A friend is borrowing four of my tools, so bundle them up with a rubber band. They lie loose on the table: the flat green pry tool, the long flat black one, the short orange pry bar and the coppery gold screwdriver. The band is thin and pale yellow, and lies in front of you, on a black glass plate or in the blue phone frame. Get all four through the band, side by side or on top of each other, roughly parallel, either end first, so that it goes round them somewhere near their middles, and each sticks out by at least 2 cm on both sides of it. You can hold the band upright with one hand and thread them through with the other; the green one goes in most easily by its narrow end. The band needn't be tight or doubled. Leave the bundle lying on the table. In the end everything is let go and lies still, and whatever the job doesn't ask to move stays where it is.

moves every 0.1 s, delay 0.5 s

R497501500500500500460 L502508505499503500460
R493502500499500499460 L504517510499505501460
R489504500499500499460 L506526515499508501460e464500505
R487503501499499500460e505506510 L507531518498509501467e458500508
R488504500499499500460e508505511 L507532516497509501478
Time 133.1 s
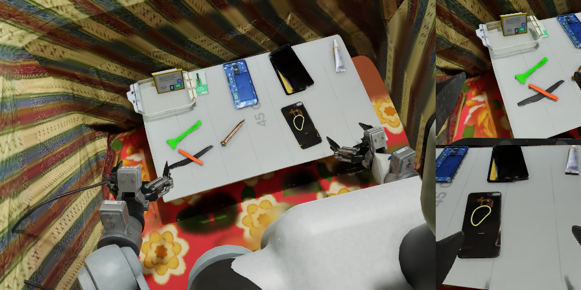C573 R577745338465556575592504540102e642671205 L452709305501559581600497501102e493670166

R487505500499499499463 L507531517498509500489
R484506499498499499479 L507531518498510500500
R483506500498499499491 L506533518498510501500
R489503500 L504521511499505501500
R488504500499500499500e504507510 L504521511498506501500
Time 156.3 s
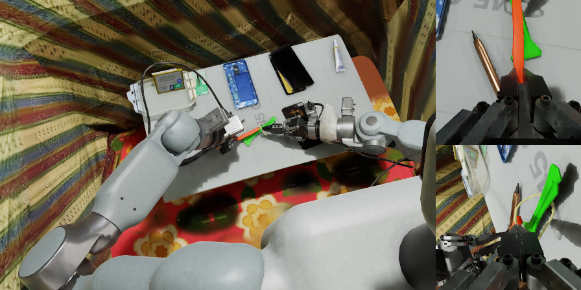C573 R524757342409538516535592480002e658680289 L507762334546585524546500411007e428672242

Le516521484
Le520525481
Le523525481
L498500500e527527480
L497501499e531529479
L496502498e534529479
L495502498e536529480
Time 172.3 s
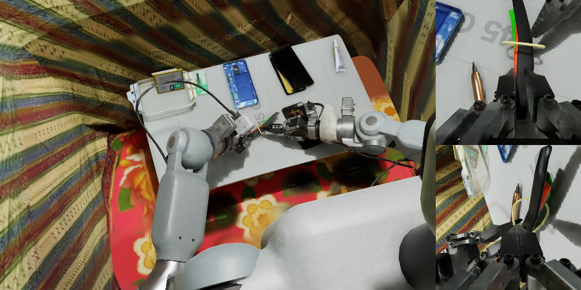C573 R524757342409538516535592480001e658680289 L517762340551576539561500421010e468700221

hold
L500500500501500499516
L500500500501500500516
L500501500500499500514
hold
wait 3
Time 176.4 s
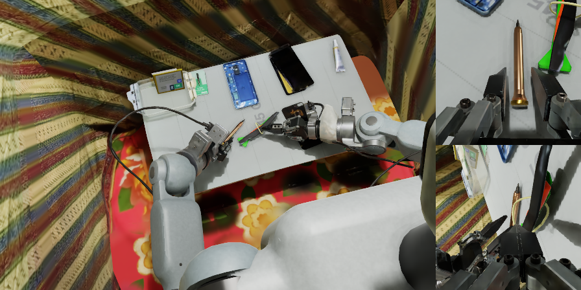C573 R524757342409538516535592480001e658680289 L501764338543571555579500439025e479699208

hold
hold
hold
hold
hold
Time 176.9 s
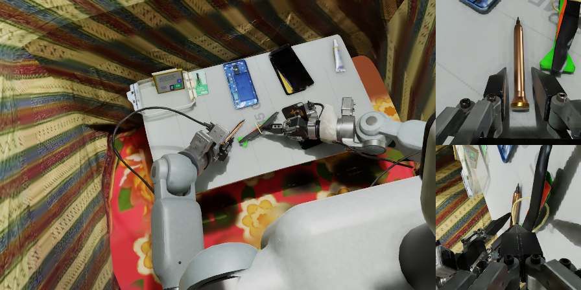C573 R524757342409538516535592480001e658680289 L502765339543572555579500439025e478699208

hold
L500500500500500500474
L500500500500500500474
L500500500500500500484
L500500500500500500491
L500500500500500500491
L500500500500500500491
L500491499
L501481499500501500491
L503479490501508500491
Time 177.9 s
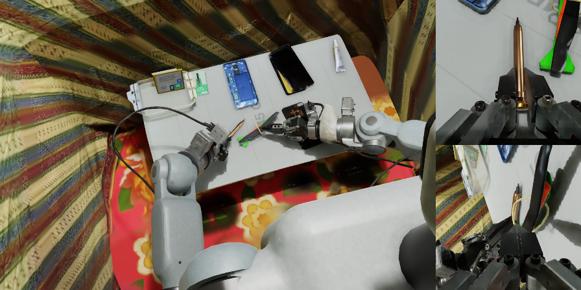C573 R524757342409538516535592480001e658680289 L502765339543572555579500439009e477699208

L503484483501512500491
L501493485500508500491
L503497487500507500491
L504500486500508499491
L503502487500508500491
L503503489500506500491
L502501494500503500491
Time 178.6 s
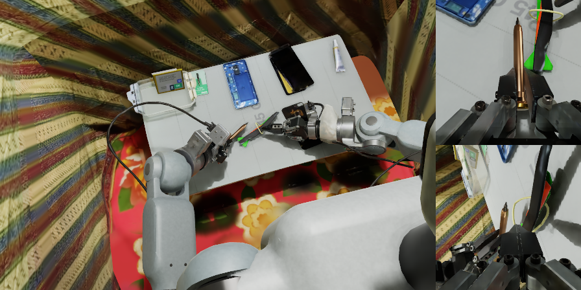C573 R524757342409538516535592480001e658680289 L503758334549571550572500430009e471697207

L503503497
L504505497500501499491
L505506497
L505506498499501500491
L506505498
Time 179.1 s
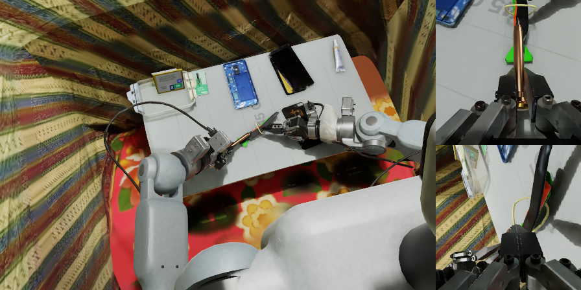C573 R524757342409538516535592480001e658680289 L504758329554571545564501423009e467695207

L504504500
L502502500
hold
hold
hold
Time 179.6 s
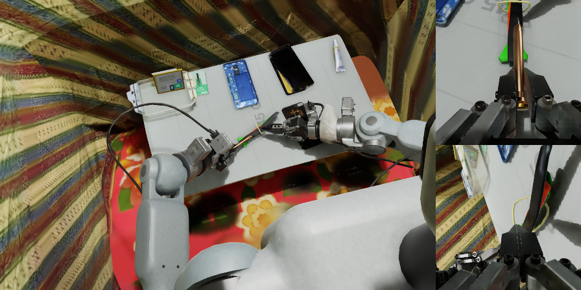C573 R524757342409538516535592480001e658680289 L506760328555571544562500422009e467695207

L503499502502501498491
L506498504503501496491
L509499507502500496491
L513500511501499497491
L519499514
L519500513501500499491
L515499511
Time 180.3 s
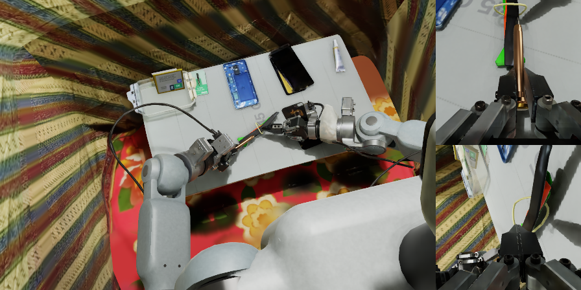C573 R524757342409538516535592480001e658680289 L508761329558568545561500421009e469696208

L512501508
L510500508
L509500506
L507500505501500499491
L507501504
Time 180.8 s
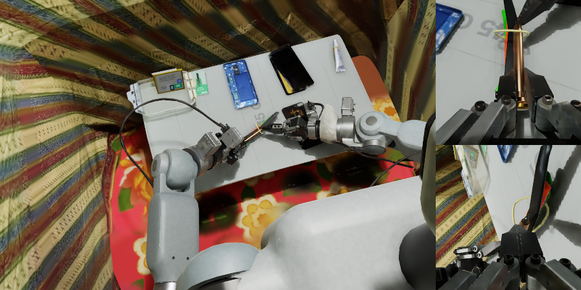C573 R524757342409538516535592480001e658680289 L515760335559566546562500421009e472699211

L504501502
L504501502
L504503502
L505504502
L504503501
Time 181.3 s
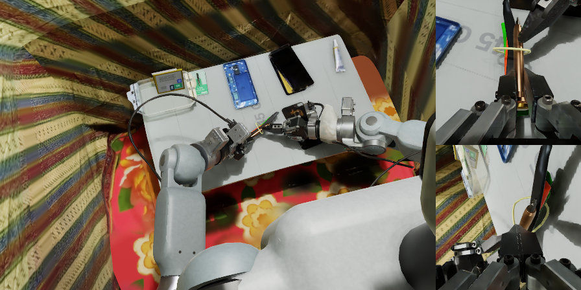C573 R524757342409538516535592480001e658680289 L520760338560565547562500421009e474700214

L502501501
hold
hold
hold
hold
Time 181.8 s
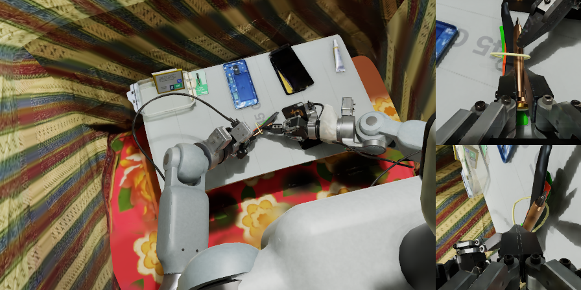C573 R524757342409538516535592480001e658680289 L521762339560565547562500421009e475701215

R500500500500500500514 L501500500500500500514
R500500500500500500511 L501500500500500500507
R500500500500500500508 L500500500500500500505
hold
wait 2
R501494500500502500500 L498492499
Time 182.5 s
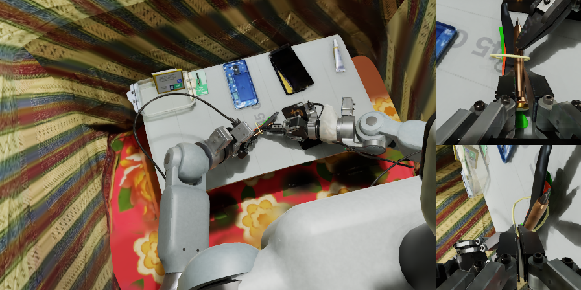C573 R524757342409538516535592480011e658680289 L522762339560565547562500421016e475701215

R503487499500505500500 L497483498
R504477498500508500500 L493472495
R504472497500509501500 L489467491
R502475497500507501500 L489473492
R501482497500505501500 L492481495
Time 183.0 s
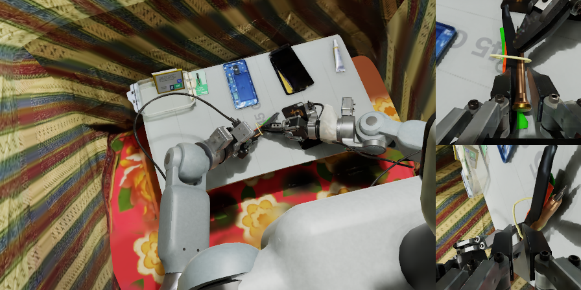C573 R525756342410539518535591480011e660679288 L521760339560565547562500421016e474700214

R500490498 L497491496
R500496498 L499497498
hold
hold
hold
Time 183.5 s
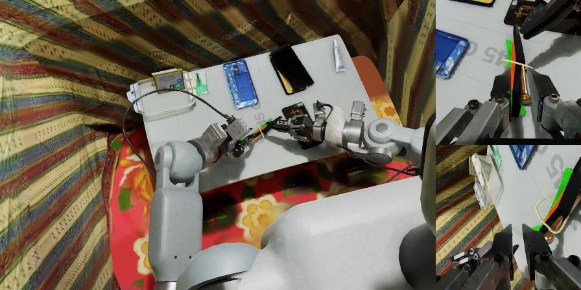C573 R527747342412538529532592476011e664676284 L518749336560565547562500421016e472699211

hold
hold
hold
hold
hold
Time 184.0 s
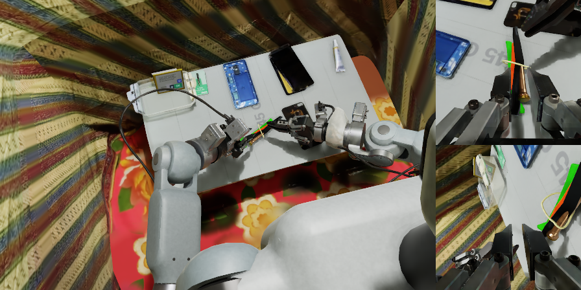C573 R527746342412538529532592475011e665675283 L517748336560565547562500421016e471698211

hold
hold
hold
hold
hold
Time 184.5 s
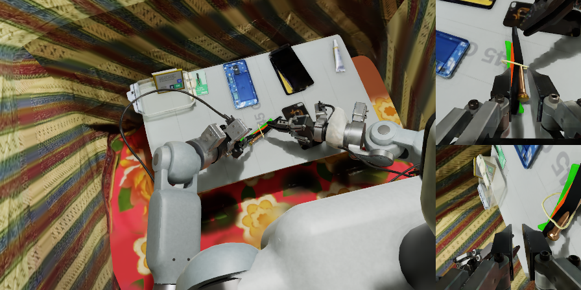C573 R527746342412538529532592475011e665675283 L517748336560565547562500421016e471698211

hold
hold
hold
hold
hold
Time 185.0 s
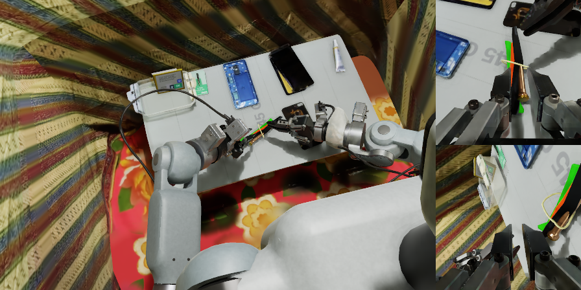C573 R527746342412538529532592475011e665675283 L517748336560565547562500421016e471698211

done
